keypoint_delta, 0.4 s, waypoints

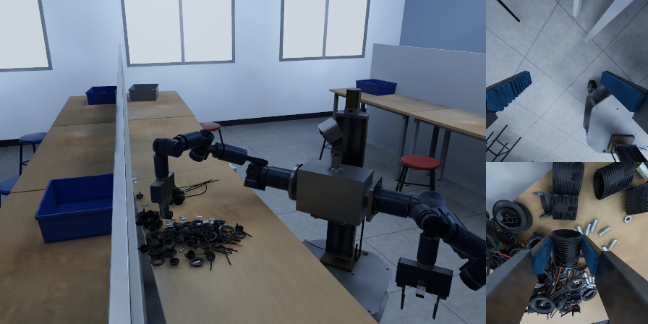R -334 794 1535, 1 100 0, 19 0 98, 37. L 579 910 1071, -4 99 -10, -87 2 50, 92. Base. Head -58 32. Camera 871, 0 34 94, 100 0 0

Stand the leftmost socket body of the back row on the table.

R508488504502501509499501491 L500500500499500500500500500 B500500500
